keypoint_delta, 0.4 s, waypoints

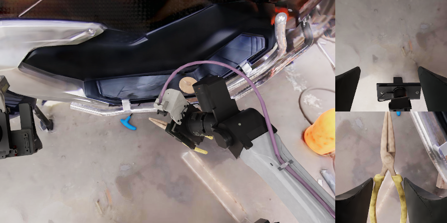R 36 593 260, -61 73 33, 39 -9 92, 46. L -332 485 177, -6 88 48, 99 0 13, 87. Camera 899, 0 88 48, 100 0 0

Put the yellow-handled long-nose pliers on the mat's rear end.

R400436620492478502442480424 L500500500
